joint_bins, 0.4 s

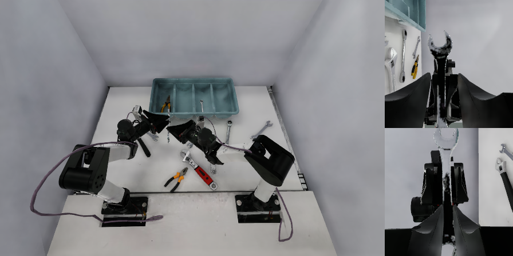R joints 49 102 43 56 0 90, 299 94 190, 66 75 -4, -3 -3 -100, 14. L joints -9 91 29 61 40 -90, 350 115 192, 67 -75 -1, 1 0 100, 41. Camera -109 9 852, 53 -2 -85, -2 -100 1

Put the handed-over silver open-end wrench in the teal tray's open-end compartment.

123 122 122 129 124 127 0 135 125 124 127 134 128 111
